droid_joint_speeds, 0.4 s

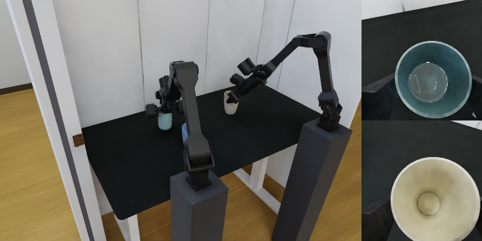R joints 25 111 56 5 0 0, 411 -139 121, 57 27 -78, 42 -91 -1, 72. L joints -15 126 69 7 0 0, 497 202 89, 62 -15 -77, -25 -97 -1, 66. Camera -555 718 799, 73 -42 -54, -50 -87 0

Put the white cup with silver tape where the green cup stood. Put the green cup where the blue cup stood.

[0.00, 0.00, 0.00, 0.00, 0.00, 0.00, 0.24, 0.00, 0.02, -0.01, 0.04, 0.00, 0.00, 0.00]
